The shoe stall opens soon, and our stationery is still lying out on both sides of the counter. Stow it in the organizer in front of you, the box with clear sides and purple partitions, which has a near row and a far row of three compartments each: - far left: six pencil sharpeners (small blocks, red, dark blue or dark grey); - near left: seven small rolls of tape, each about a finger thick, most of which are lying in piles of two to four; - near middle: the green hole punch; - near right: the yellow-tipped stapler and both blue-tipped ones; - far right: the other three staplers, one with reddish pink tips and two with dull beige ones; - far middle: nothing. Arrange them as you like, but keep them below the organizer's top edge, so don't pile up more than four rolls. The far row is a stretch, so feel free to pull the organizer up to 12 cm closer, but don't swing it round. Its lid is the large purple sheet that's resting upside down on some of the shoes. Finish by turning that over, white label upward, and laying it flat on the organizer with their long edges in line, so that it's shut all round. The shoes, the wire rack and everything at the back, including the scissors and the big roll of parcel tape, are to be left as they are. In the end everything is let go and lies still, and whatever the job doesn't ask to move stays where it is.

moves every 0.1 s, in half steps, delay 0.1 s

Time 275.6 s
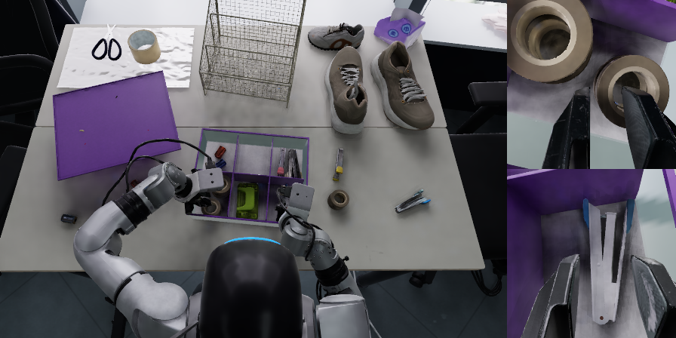C566 R521707318506572569596514477031e547691258 L472707320543590502517494402018e428654283

R494486499506496503500 L502468502501502496500
R492470501511494504500 L500440502499502492500
R492468501513494506500 L500440500498502489500
R496464501515492507500 L495432503496496487500
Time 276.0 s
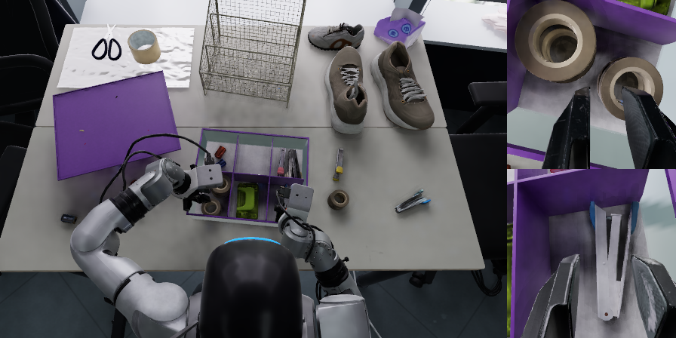C566 R520705318504569572596517479031e547691258 L472701321544590503515496401018e428652282

R498458502517492507500 L489422506498492487500
R501448504517492507500e506498503 L481438513500476490511
R505444507517492507500e508494510 L480470513499464492511
R516448513515494505500 L475492516499456494516
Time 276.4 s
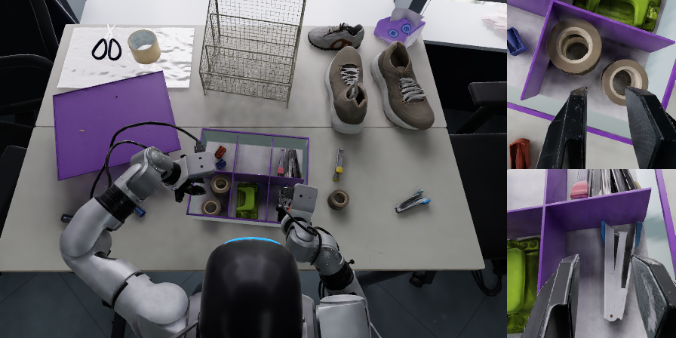C566 R520697319498561579596522485031e549690258 L469690323548587509525496403027e426647280

R519454518514494502500 L469500517499454496510
R532474528504498499506 L466502520501452496515
R543490534499502494506 L466504520501452496510
R552504538495504493508 L466504520501454496515
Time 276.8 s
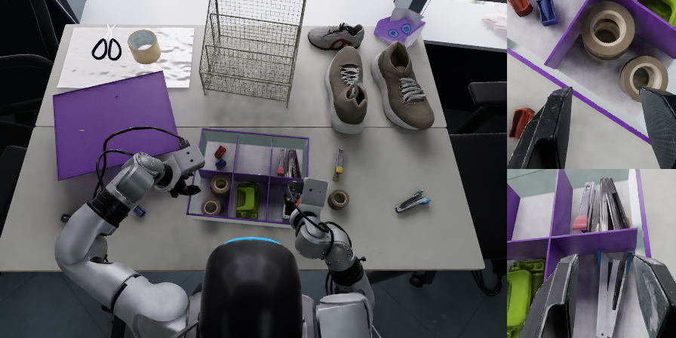C566 R524691322497557582597522488034e552688260 L464691326545587521548496412043e424648278

R554508538495504493505 L466506520501454496510
R556506540495504493507 L464506520503452496510
R556506540495506493505 L464508520503452496506
R556508540493506493500 L471508517503454494500
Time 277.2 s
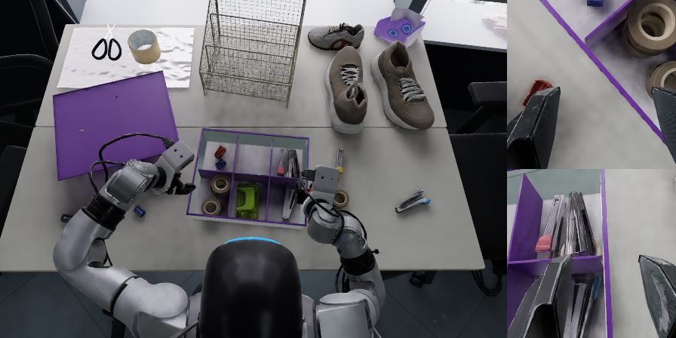C566 R533693328501560580598517486043e557685263 L457693329537586534570498428058e423650277

R558510541491506492500 L471508517503454494500
R562508541490508490500 L471508517503454494500e503536494
R562510539488510490500 L471508517503454494500e505536497
R557508534488510490500 L471508515503458494500
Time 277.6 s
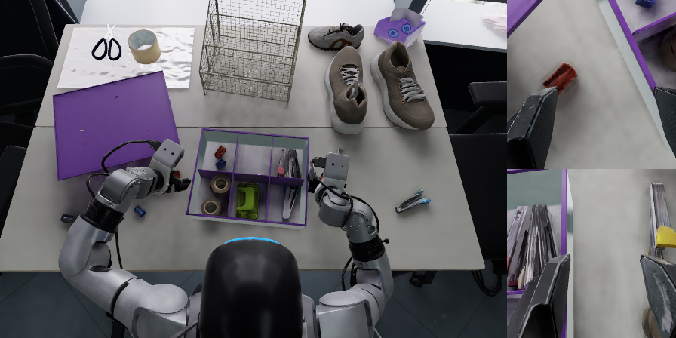C566 R543696336508566575598509482044e560680268 L452696333526585546588499453060e423656275

R552508529489508492500 L473506514503462494500
R543506524491506494500 L480506511503470496500
R529500517495504495500 L489502506503482496500
R524498514 L491502505503486496500
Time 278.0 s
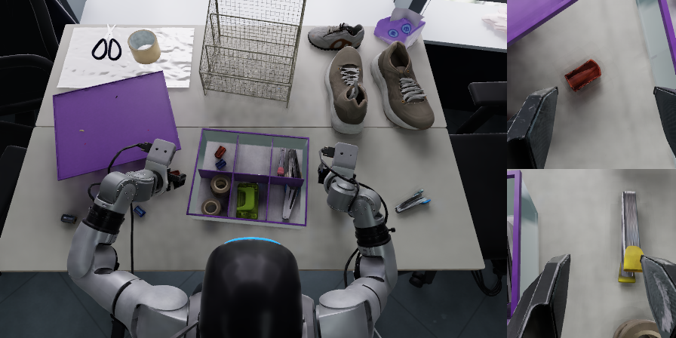C566 R550699339513571570597504478044e561677271 L448698335517584552595500470060e424660275

R522496514498504498500 L493504503501486496500
R525494517 L493504503501486496500
R522492516498504498500 L493504503501486496500
R524492514499504496500 L493504503501486496500
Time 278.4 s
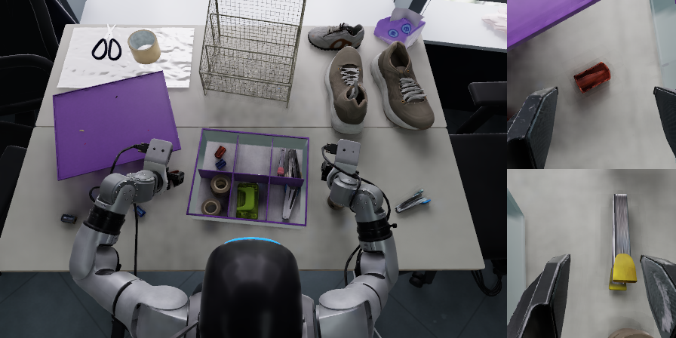C566 R552700341515572568597502477044e561675273 L446698336512583555597500478060e424662275

R522492514 L495504503499488496500
R522492514501504496500 L493504503499488496500
R516490511 L496502499499492496500
R513486508
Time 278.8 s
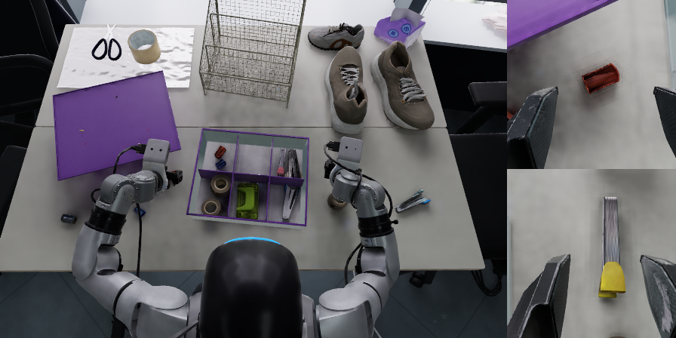C566 R555701342517573566597499476044e561674274 L445699337509583556599500484060e425663274

R509486506
R507484507
R507484507
R507484507
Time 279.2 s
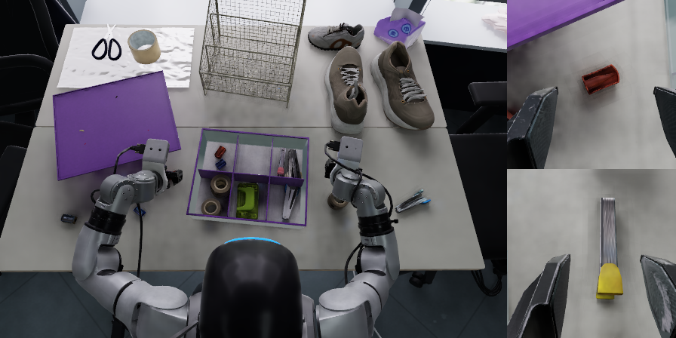C566 R555701342517573566597499476044e561674274 L445699336510583556599499485060e425663274

R505490505
R506492503
R504494503
R502496502
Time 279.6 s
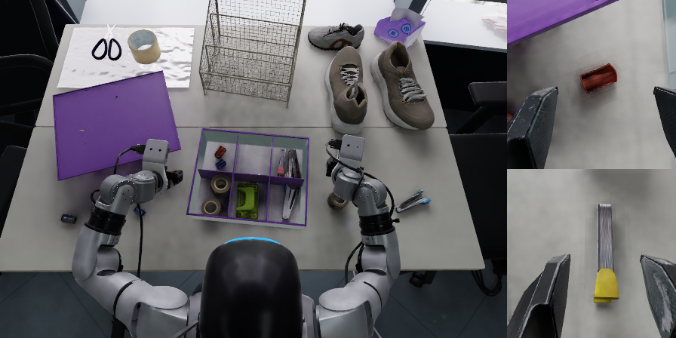C566 R556700343518573567597499475044e561673275 L445699336510583555599498485060e425663274

hold
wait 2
R505520517496500501500 L497516508496488497500
R512542535491500503500 L491532515491474494500
R517556540490502500500 L491544519487468494500
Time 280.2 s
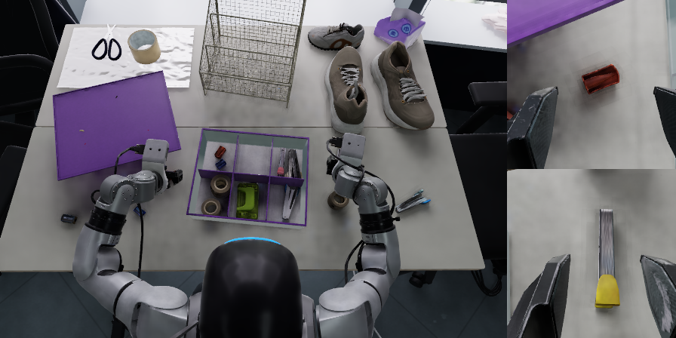C566 R557701346516573566597500475044e561672276 L444701337508583555600497491060e426664275

R513564531490500500500 L491548515487468494500
R507558517492500499500 L494552511492480497500
R505552509 L499554508496492499500e520528503
R499532504 L497538506e514522500
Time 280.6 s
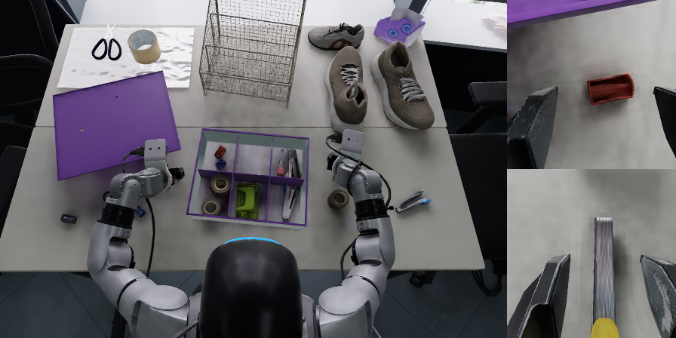C566 R558711350516577562597500475044e558671280 L444709339504586551600493505060e429668277

R497514504 L497518504
R496506501500498498460 L496504501502500502460
R494504501500498500460 L502504500500500502460
R494504501500498500470 L502502500500502502460
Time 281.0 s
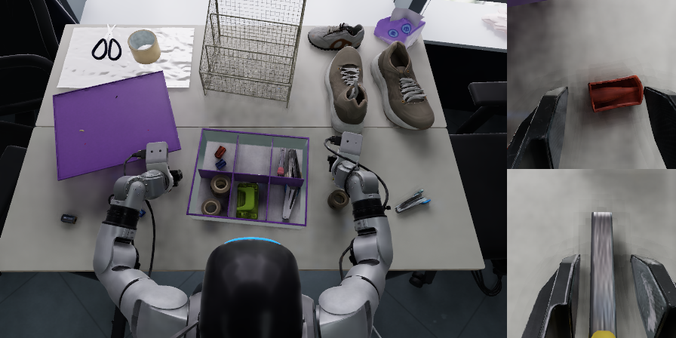C566 R559712350517576562597499474021e558671280 L443712339503586551600493506040e430670277

R494504499500498500489 L504500501500502502468
R496504499500498500489 L502502500500502502468
R496504499498498500489 L502502500500500500468
R498478498502498500490 L502476500502504500490
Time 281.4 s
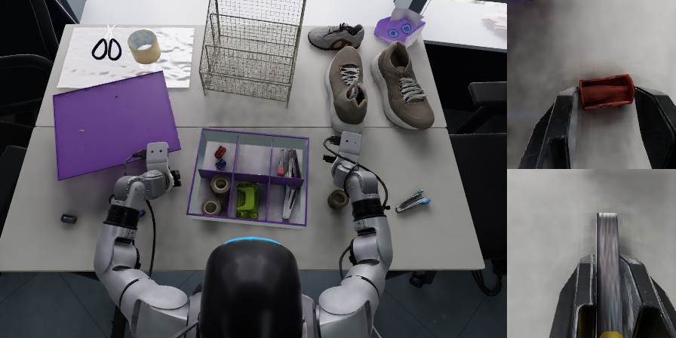C566 R558712351517576563597499475012e558671280 L443712340502586551600494506033e430669277

R498452498504498499490 L500450500504506503490
R496418499514498500490 L502422502510514504490
R502400502522498500490 L501406504515518505490
R500426502520498501490 L502436500512514502490
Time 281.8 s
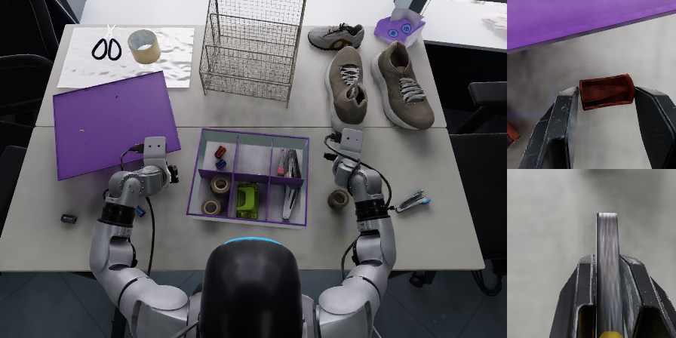C566 R558702350516572567597500477012e559670279 L443701341502583555600498499033e429667278

R498462502510498502490 L507472497504508499490
R502486500 L504494499
R506492501
R506490503
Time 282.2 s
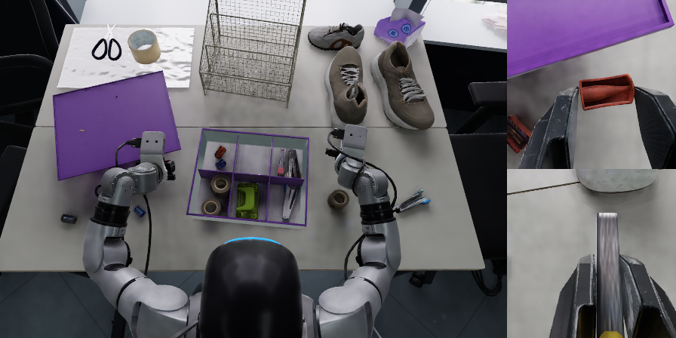C566 R557699350515570570598501479012e561670278 L443697341504582557600498496033e428664278

R506490503
R504492503
R502494502
R502496500
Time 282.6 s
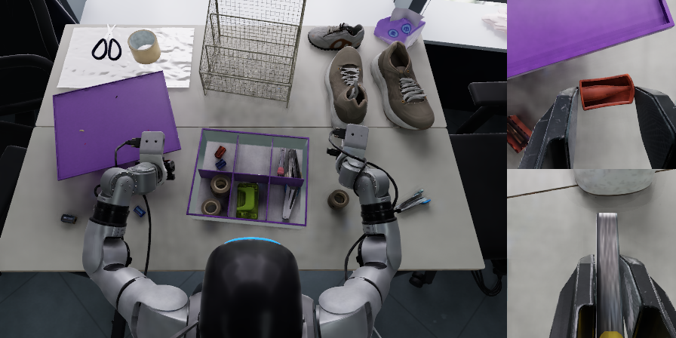C566 R558698351515570570598501478012e561669278 L443697341504582557600498496033e428664278

hold
hold
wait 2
R475494483503496505490 L520496503500506502490
R451488469509492508490 L541492509502512502490
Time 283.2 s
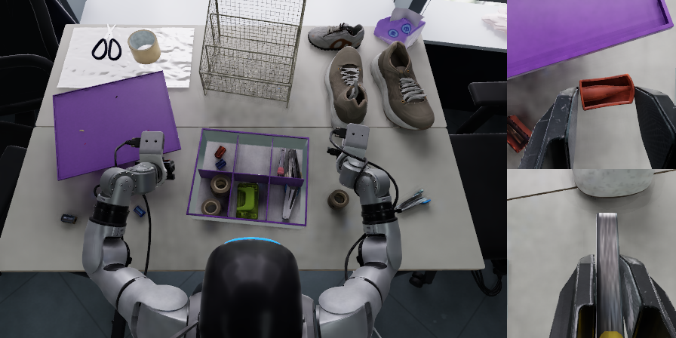C566 R558697350515569571597502478012e561670278 L443697341505582557600497496033e428664278

R430484457510488512490 L553494511499516504490
R422480456512486514490 L557500510497518504490
R424478456512488514490 L555500512497518504490
R424482456512488514490 L553502511497516506490
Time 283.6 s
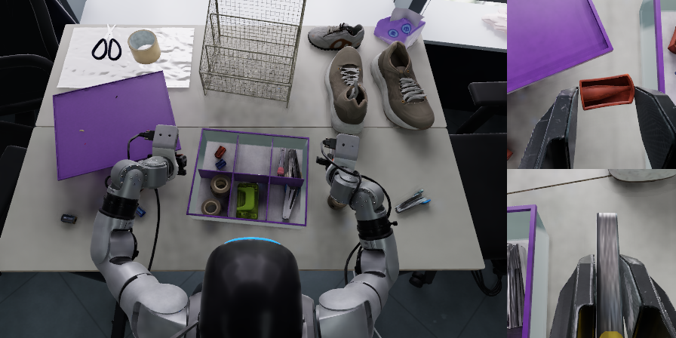C566 R547695343507565575598509484012e561675273 L452694344510581557599498486033e431663282

R424486456510490514490 L551504513497516508490
R425490454505490515490 L551506513497514508490
R427494453503490515490 L546508514496514510490
R425500452502492514490 L544508514496514510490
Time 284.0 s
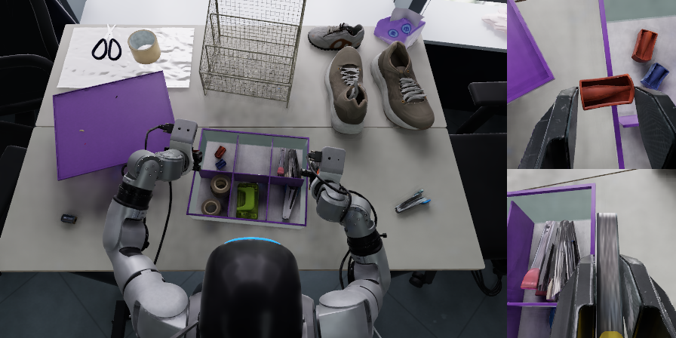C566 R535691336498561579598517489012e558681269 L462693346514582555597499477033e437662287

R424506450502492513490 L542508515496514510490
R423506452500492512490 L540510515496512510490
R427506453500492512490 L542510515496512510490
R429506455500492510490 L544510518496512510490
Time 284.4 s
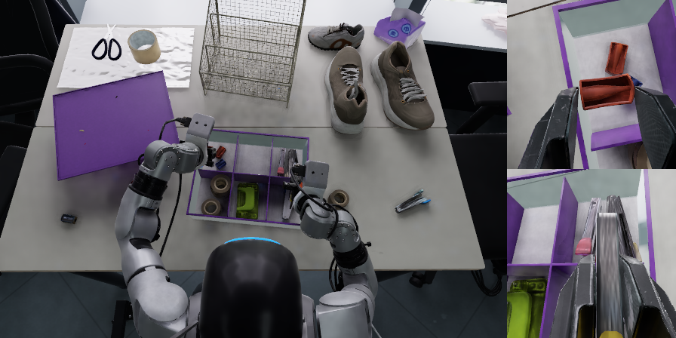C566 R521690328489558580596527494012e552686266 L471693349517584552595501468033e443659292

R453534465487498504490 L526528513494510511490
R475560479476502496490 L509548508492504511490
R488578488467506492490 L498558502492502511490
R490580488467506492490 L502554502494502509490
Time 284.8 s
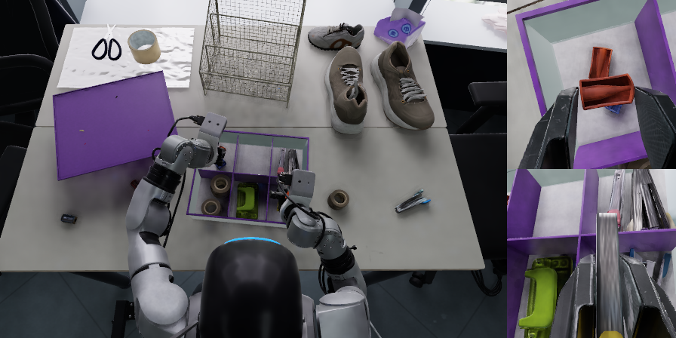C566 R516695324489563576596527492012e548688265 L475698350516587547593503464033e448658295

R488574490469504492490 L500550502494504509490
R487570492471504493490 L500550502492504509490
R489548492478502496514 L497532504497502508514
R490526490488500498506 L499514506501502506509
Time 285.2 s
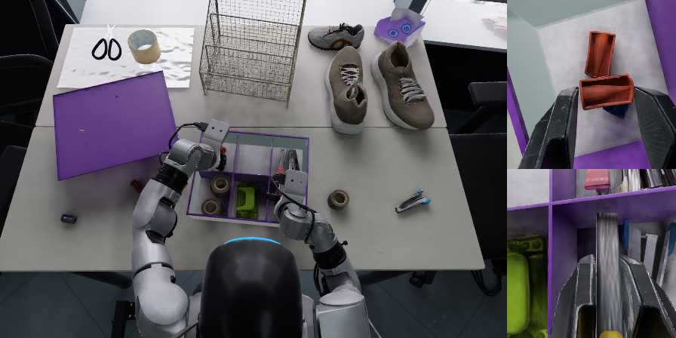C566 R515707323495577564596520483014e545689266 L475708350514590542593503463034e450659295

R489512492 L501502504503502505506
R487508492 L499502504503502505500
R487508492
R487508492
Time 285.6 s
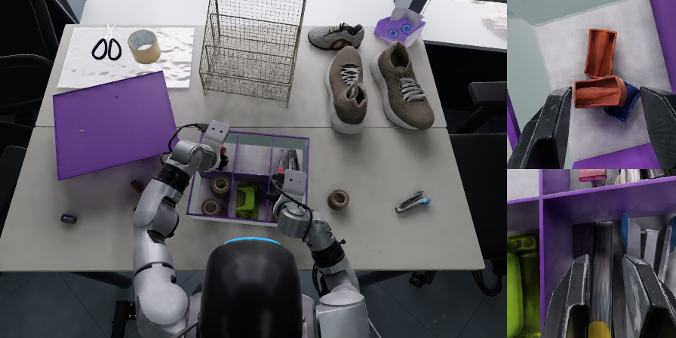C566 R515707323496577563597519482018e544689266 L475708350514590542593503463042e451659295

R491508492
R497506495
R498504498
R500468500513496504500 L502472500504500499500
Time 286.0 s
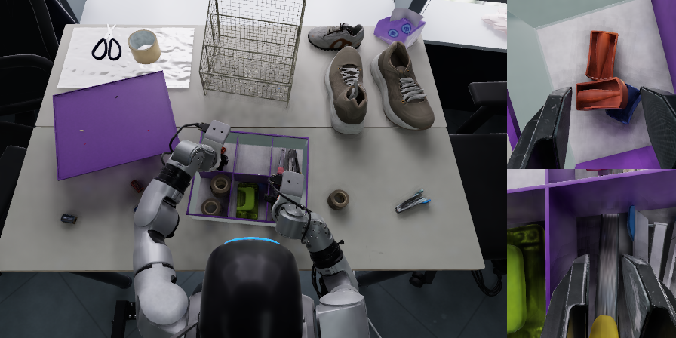C566 R514708323495578562597519483018e545689266 L475708351513589543592505462042e450659295

R504434501529492507500 L502444500509498495500
R508396503541488511500 L495420491510498490500
R513378504545488512500 L493408484512498488500
R538414501531502508510 L483434469511502486500
